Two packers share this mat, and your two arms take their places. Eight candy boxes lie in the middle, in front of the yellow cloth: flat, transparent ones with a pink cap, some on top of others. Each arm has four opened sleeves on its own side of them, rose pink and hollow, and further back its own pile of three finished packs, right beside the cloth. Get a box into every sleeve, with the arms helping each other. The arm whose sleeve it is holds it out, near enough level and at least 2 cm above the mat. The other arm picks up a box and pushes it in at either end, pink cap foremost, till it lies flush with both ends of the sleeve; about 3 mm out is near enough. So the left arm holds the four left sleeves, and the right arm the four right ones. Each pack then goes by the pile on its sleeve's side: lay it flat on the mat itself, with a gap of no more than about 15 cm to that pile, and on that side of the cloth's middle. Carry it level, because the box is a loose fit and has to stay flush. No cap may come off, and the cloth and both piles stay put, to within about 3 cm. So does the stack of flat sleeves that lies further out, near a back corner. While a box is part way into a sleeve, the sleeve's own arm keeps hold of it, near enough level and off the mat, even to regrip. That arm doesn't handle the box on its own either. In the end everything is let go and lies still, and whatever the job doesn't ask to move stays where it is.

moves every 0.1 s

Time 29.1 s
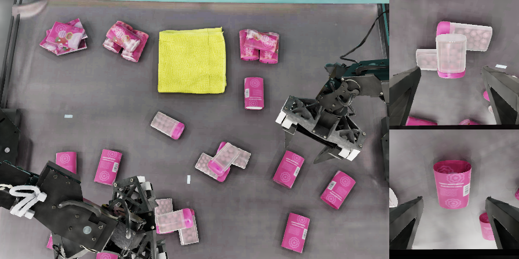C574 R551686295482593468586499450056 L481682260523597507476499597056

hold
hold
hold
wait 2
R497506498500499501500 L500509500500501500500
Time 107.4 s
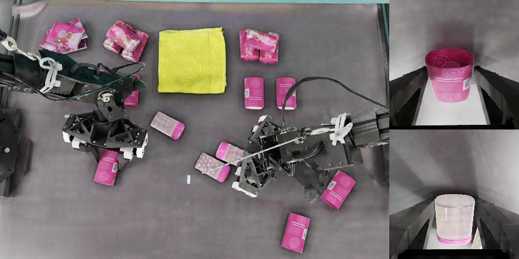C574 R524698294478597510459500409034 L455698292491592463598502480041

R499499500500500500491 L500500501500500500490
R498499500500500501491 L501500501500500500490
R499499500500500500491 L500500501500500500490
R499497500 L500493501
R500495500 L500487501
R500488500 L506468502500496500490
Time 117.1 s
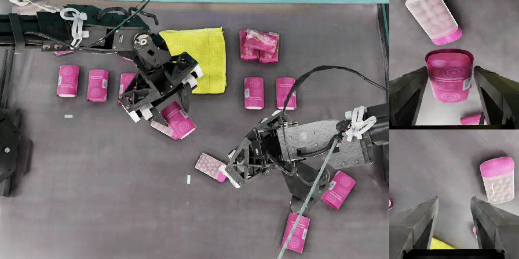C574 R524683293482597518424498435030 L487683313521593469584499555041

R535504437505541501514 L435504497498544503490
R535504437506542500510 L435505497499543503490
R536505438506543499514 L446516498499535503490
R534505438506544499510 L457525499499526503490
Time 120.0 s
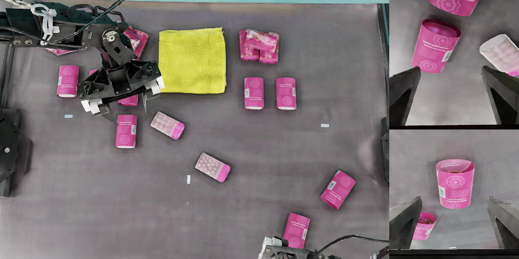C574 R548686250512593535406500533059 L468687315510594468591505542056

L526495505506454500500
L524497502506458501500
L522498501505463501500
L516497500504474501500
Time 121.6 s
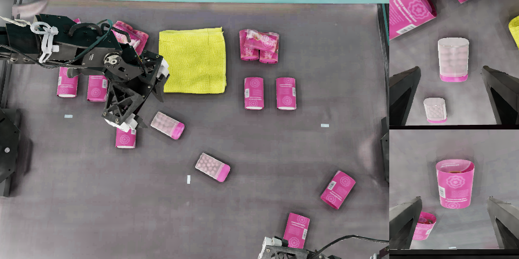C574 R548686250512593535406500533059 L477687316521597487548502588056

hold
hold
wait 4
R501508502 L502508500
R501515505 L503515499
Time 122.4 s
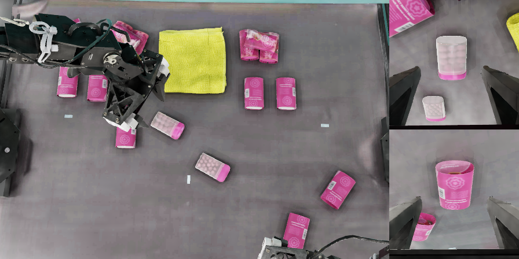C574 R547686250512593534405500533059 L478687317522597488547500588056

R503526509501500499500 L505528497
R505533512 L504537495
R505528513 L502534493499502503500
R505521511 L498528494499501503500
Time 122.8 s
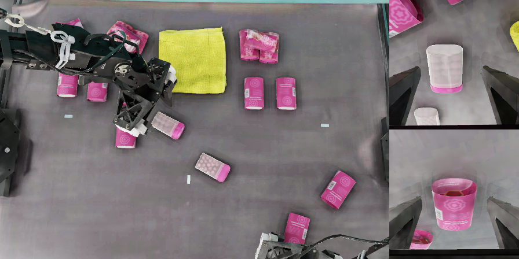C574 R548695252512593535405500532059 L481695316523597488547500588056

R504512508 L496519495499502503500
R503507506 L495513497
R503504504501500499493 L494510497499501503491
R503503504501500499493 L494509498499501502491
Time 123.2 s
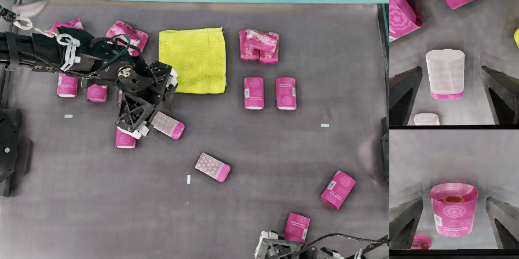C574 R548697253512593535405500532056 L481697316523597488548500588051

R503502504 L494508497499501502494
R502502504 L494508497
R503502504 L494507498
R502501503 L496505499
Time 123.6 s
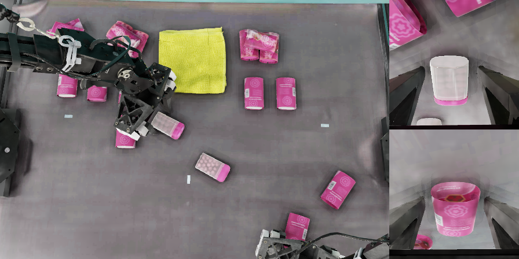C574 R549697254512593535405500532053 L480698315521597487548501588048

R500501501500500500477 L498503500500500501477
R500500500500500500477 L499501500500500500477
R500500500500500500486 L500501500500500500486
R500501500500500500490 L500500500500500500491
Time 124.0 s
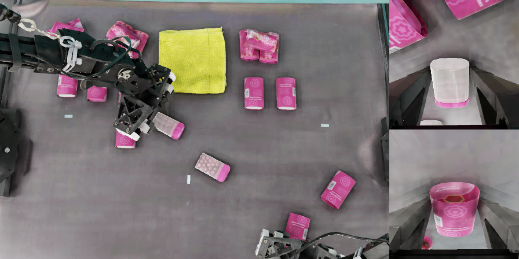C574 R549697254512593535405500532041 L480699315521597487548502588034

R501500499500500500490 L499500500500500500491
R500500500500501500490 L500500500500500500491
R500491500 L500497500
R500483500 L500494499
R491464507499492501490 L500485500
R482448512498483502490 L501476500
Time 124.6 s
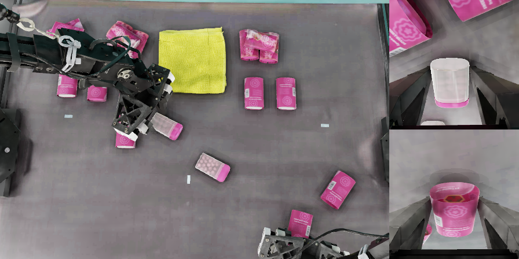C574 R549692256512592537404502526041 L478698315519597486549503587034

R467458525498467502490 L502463498501498499490
R456475536499456503490 L504453496501497498490
R451488543499451503490 L501460483501493497490
R451493545499450503490 L497469472501490497490
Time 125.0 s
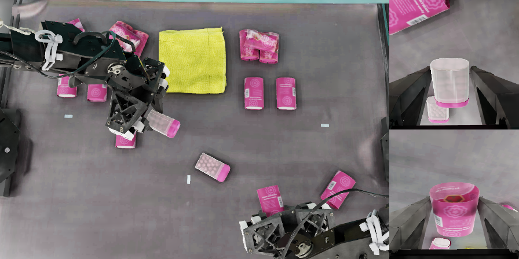C574 R535684269492593536404503472041 L477687311520597488542503591034

R452495544499449502490 L501482470501491498490
R452495543499449503490 L505490472501493499490
R456495541499452503490 L513495481501496499490
R458494539499456503490 L520494488
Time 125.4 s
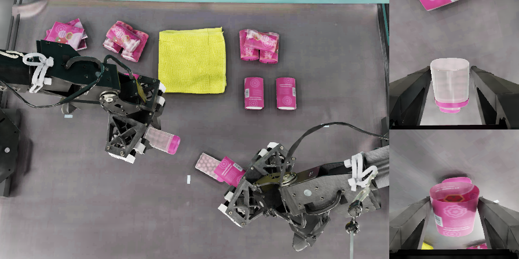C574 R519685284473594523441503419041 L478685302520597490535502594034

R469494528498469503490 L521494494
R477494518498480503490 L517496496
R485495506498490503490 L512495498
R490496500499496502490 L508495498
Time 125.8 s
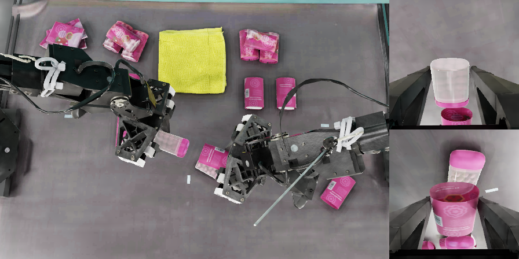C574 R513684291468594514462501407041 L482685301520597490535502594034

R493496498 L506496500
R494496498 L505496499
R494496498 L506495500
R495496498 L505496500
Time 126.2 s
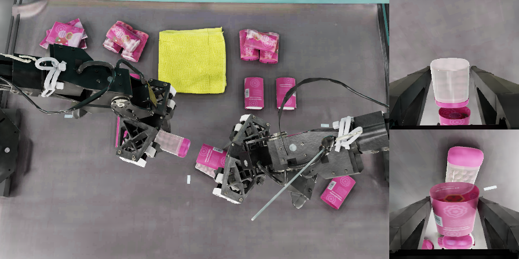C574 R512684291467593514462500407041 L483684301521597490535502594034

R497498499 L504497499
R498498499 L503498500
R498498499 L502499500
hold
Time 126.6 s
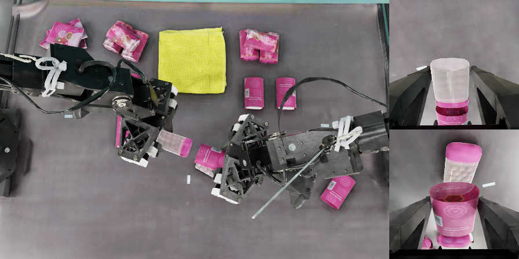C574 R511683291466593513463500407041 L484683301521597491535501594034

hold
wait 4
L503500499
L506500497
L508501495500501500490
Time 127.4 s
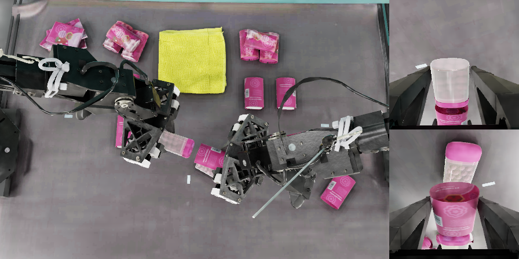C574 R511683291466593513463500407041 L485684300522597490535501594034

L509501495
L511499496
L511498496
L513498495
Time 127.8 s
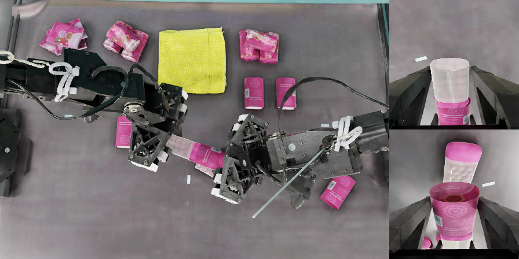C574 R511683291466593513463500407041 L488684299521597490536501593034

L516501495
L520500493
L521499493
L518499493
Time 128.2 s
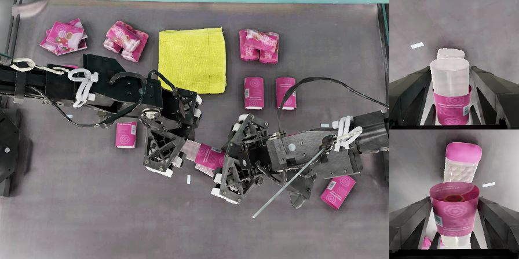C574 R511683291466593513463500407041 L495684296521597490536501593034

L515498495
L509499498500500499515
L505498499500500499515
L497499503500500499511
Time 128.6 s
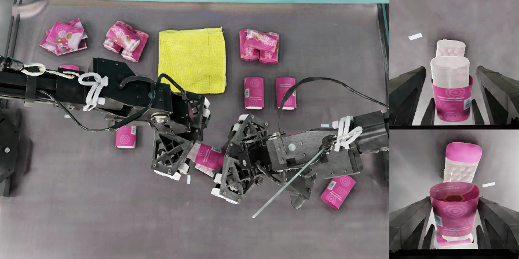C574 R511683291466593513463500407041 L498684295521597490536501593047

L490500507
L480500510
L476497513
L481495512500499499487
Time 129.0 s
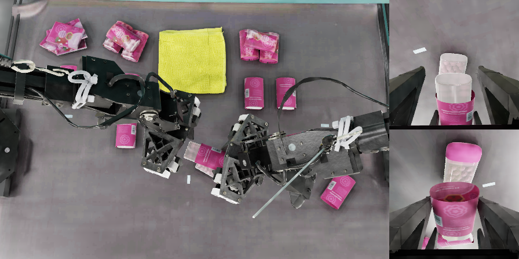C574 R511683291466593513463500407041 L493685297521597490536502593045

L487496509500498499487
L497496503500499499478
L505496499500499499484
L510497497500500499491
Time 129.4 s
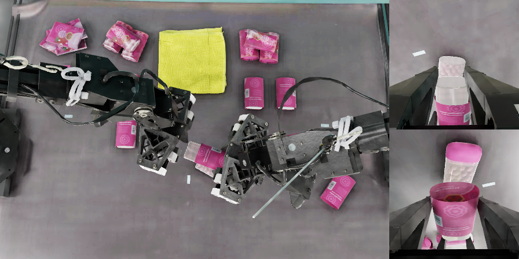C574 R511683291466593513463500407041 L492685297522597490535502594021

L513497495
L514499494
L515498494
L513499495
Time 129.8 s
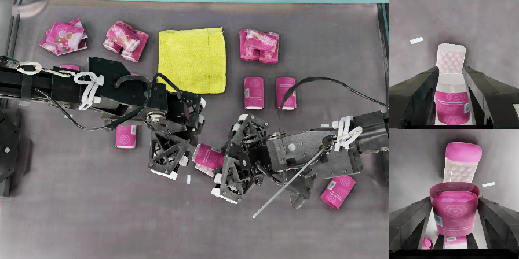C574 R511683291466593513463500407041 L497685295522597490535502594021

L511498496
L508498497
L507498498
L500497500
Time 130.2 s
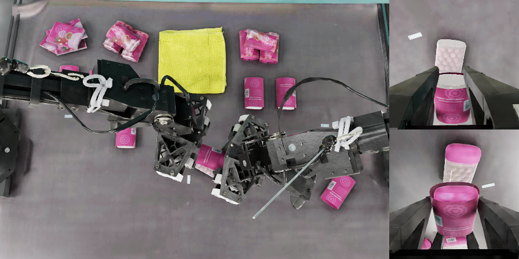C574 R511683291467593513463500407041 L499685295520597490535502593021

L493497503
L494497503
L495497503
L496497503
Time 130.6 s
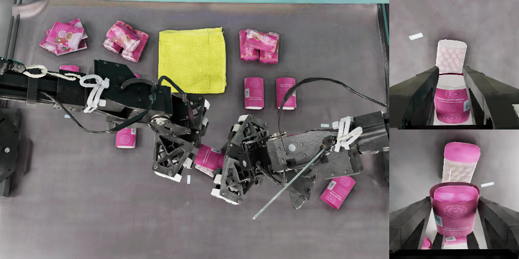C574 R511683291466593513463500407041 L498685295522597490535501594020

L496497503
L496497502
L496497502
L498497502
L499497503
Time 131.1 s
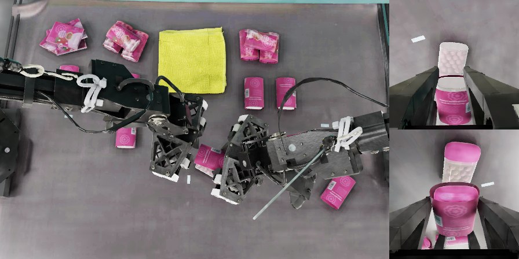C574 R511683291466593513463500407041 L497685295521597490536502593020

L500498503
L500499502
hold
hold
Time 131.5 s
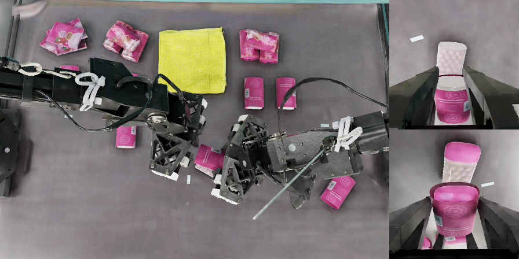C574 R511683291466593513463500407041 L497684295522597490535501593020

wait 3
R506500506500504500490 L499500500
R512500513500508500490 L498500501
R529501529500517500490 L494499502
R541501542500524500490 L491500503
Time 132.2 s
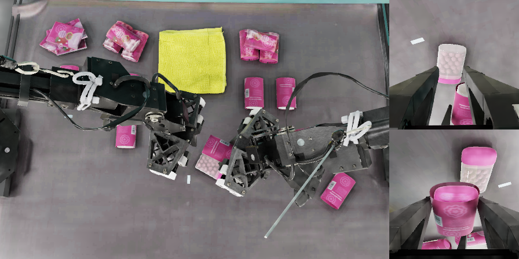C574 R517683296468593517450499413041 L496684296522597490536501593020

R551501551500530500490 L494503502500503501515
R555501554501532499490 L500505500500506500515
R557502555501533499490 L507507496500508500520
R559503555501533498490 L513507493500508500513
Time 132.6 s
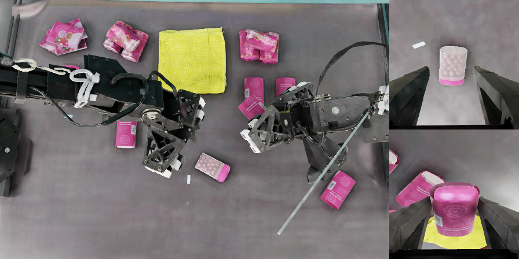C574 R534682315476593529420498440041 L496684296522597489542501591042

R560504556501533498490 L516508494500506501514
R559504554500533498490 L515507493499505501509
R559505554500533498490 L511507493499504501507
R559505553500534498490 L508505494500503500500
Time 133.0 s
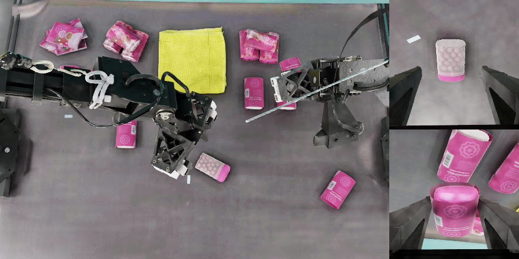C574 R554682335490593536402498478041 L499686295521597488547501588055

R550514543500528498490 L505505495
R541522533500522498490 L505504495
R524534517499511498490 L504504495
R514544506498505498490 L504503494
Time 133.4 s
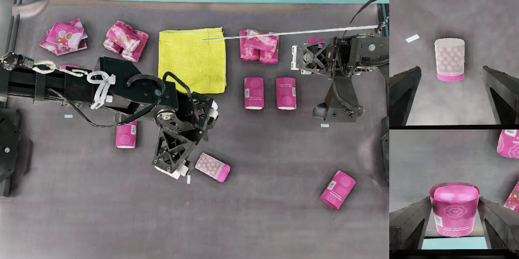C574 R565688346499592538400498503041 L500686295521597487547501588056

R506538499 L504504495
R504530497 L502503496
R505519497 L500502496
R506513497499499497490
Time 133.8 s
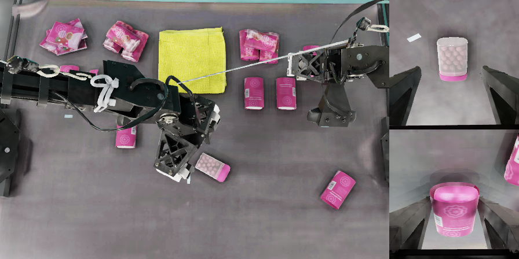C574 R565696346499592538400497503041 L500687294521597487548501588056

R506509497499499497490
R506507497
R506507496
R506507496
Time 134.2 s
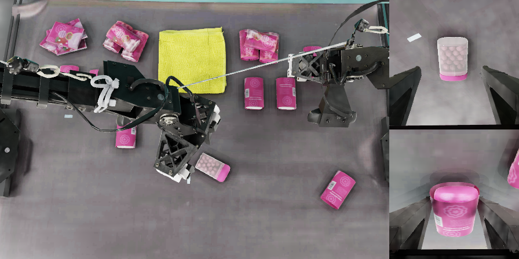C574 R566696346500593538400499503041 L500687294521597487548501588056

R504505497
R502503498
R501502499
hold
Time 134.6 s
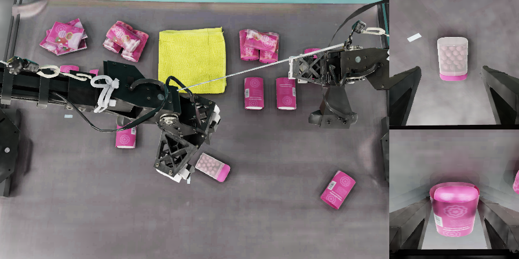C574 R567697346501593537400500503041 L501687294521597487548501588056

hold
hold
R501500500500501500517
R501500499500501500517
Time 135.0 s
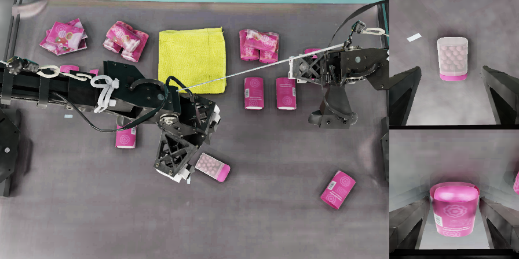C574 R567698346501593537400500503050 L501687294521597487548501588056

R500491499500500500512
R500484499
R498468490500502501500
R497454482501504501500
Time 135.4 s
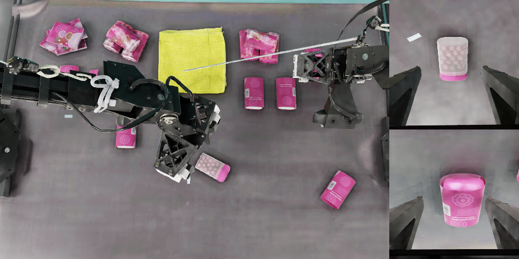C574 R569692343503593537400502505056 L501687294521597487548501588056

R494464459501510502500
R494480440501515502500
R495492428500516501500
R500498424500517500500
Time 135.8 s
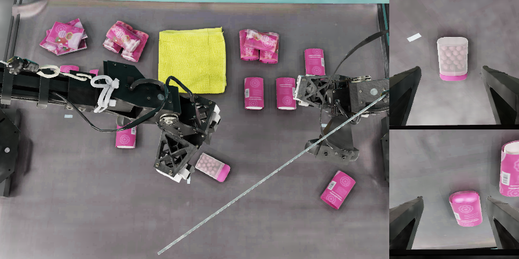C574 R567685323509593536403499524056 L501687294521597487548501588056

R502499424500517499500
R502500424500517499500
R500500424499517500500
R498499423499518500500
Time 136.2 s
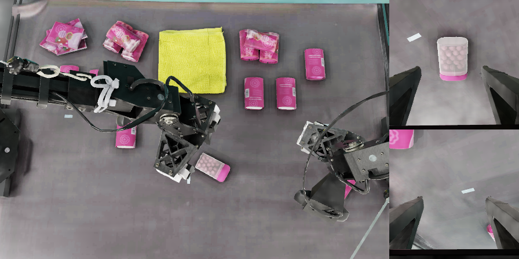C574 R569686296518592534411500546056 L501687294521597487548501588056

R498499428499516500500
R497499432499515501500
R497499449499511501500
R496498464498507501500
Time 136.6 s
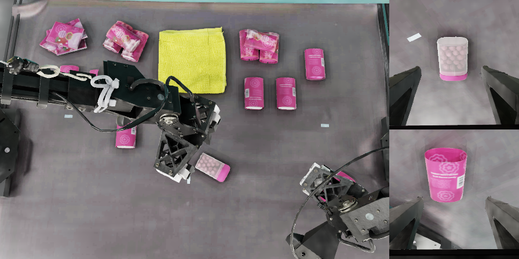C574 R569686276523592531420500560056 L501687294521597487548501588056

R496498481498504501500
R495497489
R495497494
R496497496
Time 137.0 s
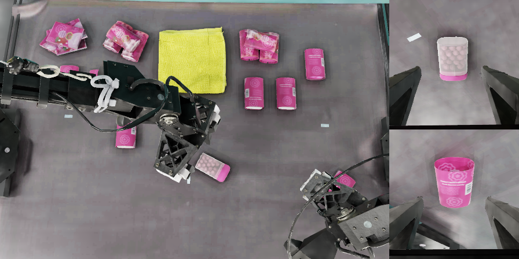C574 R569686274524592530422500563056 L501687294521597487548501588056

R496497496
R496497496
R496498497
R498498498
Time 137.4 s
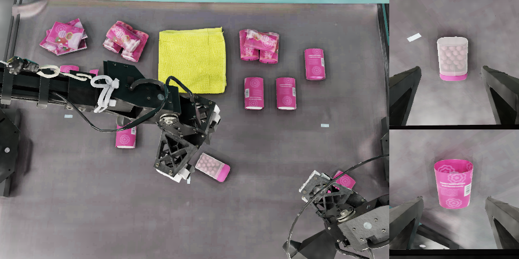C574 R568686273524593529422500563056 L501687294521597487548501588056

R498499499
hold
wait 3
R502507501 L502507500
R503514503501499500500 L505514499499499501500
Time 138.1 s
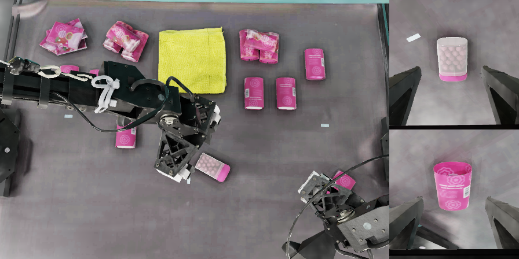C574 R568687272523593528422500563056 L501688294521597487548501588056

R507525507 L507526497
R511532510 L508532496
R510528510 L507527496
R510521509 L505520496
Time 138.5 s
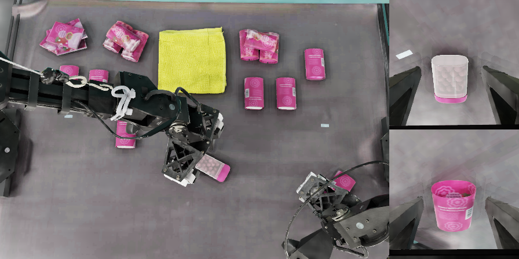C574 R569695274522593529421499562056 L503697293520597487547502588056

R507512507 L504509497
R506506506 L502504497
R506504506 L501501497500501499492
R506503506 L501501498500501499492
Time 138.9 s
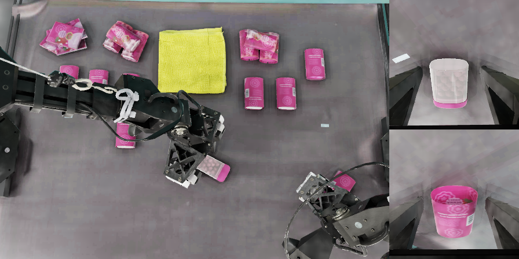C574 R570697274522593529421499562056 L504699293521597487547502588051

R505503505 L500501498500501500495
R505502505 L499501498
R504502504
R503501503
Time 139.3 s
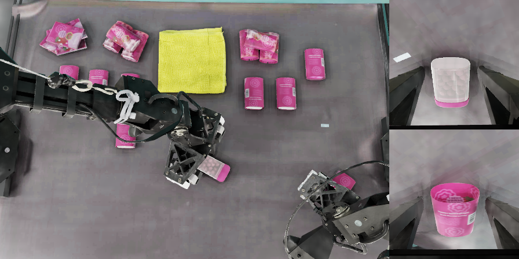C574 R571697275523593530422499562056 L504699293521597487548502588048

R501501502500500499473 L500500501500500500476
R501501501500500499474 L500500500500500500476
R500500500500500500484 L500500501500500500486
R500500500500500500490 L500500501500500500491
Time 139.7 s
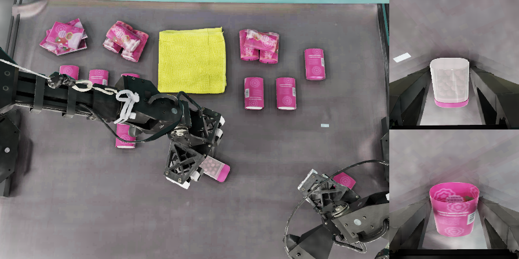C574 R571697276523593530422500562041 L504699293521597487548502588034

R500500500500499500490 L500500500500500500491
R500500500499500500490 L500500501500500500491
R500493500 L500497501
R500485500 L500495500
R494468503500493500490 L500487500
R488454506500486501490 L500479500
